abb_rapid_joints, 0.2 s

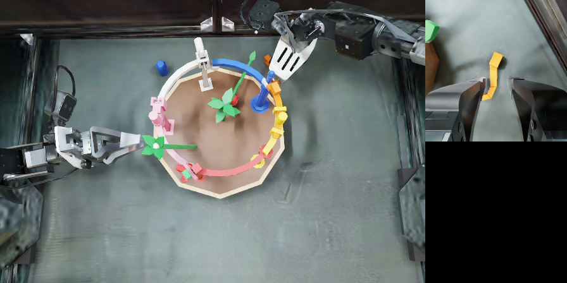R joints -48 24 10 6 42 -17, 336 -140 25, 14 19 -97, 83 -55 1, 25. L joints 40 3 75 -152 78 84, 128 145 158, 21 -98 0, -1 0 -100, 21. Camera 2 5 718, 22 1 -98, -1 -100 -1
T_ROB_R: MoveAbsJ [-48.1,23.8,10.4,5.8,41.9,-17.2], vmax, fine, tool0;
T_ROB_R: g_MoveTo 25.1;
T_ROB_L: MoveAbsJ [39.6,3.4,74.7,-152.4,77.9,84.2], vmax, fine, tool0;
T_ROB_L: g_MoveTo 20.7;

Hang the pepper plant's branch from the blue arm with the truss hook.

T_ROB_R: MoveAbsJ [-48.0,24.5,10.4,5.9,41.3,-17.6], vmax, fine, tool0;
T_ROB_R: g_MoveTo 25.7;
T_ROB_L: g_MoveTo 21.0;
